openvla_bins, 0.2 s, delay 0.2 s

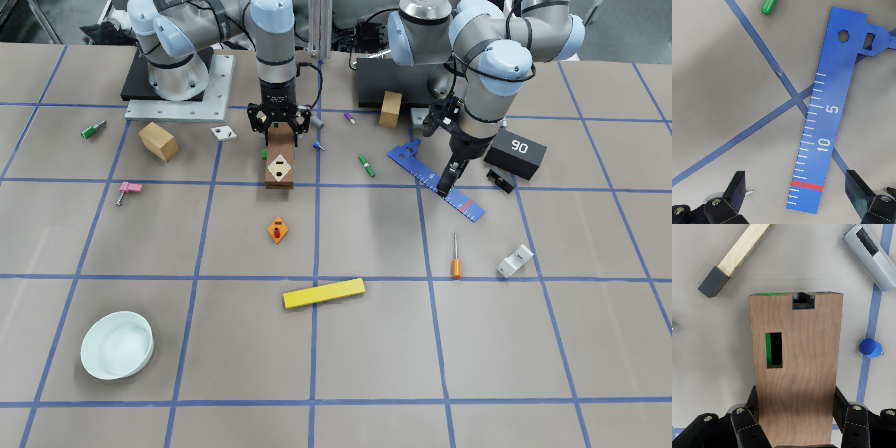R -128 -194 981, -4 65 76, 100 1 4, 63. L 250 -93 904, -4 51 86, 54 -71 45, 88. Camera 803, 5 -51 -86

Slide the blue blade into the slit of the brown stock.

128 128 128 128 128 128 69 127 127 131 128 129 130 255
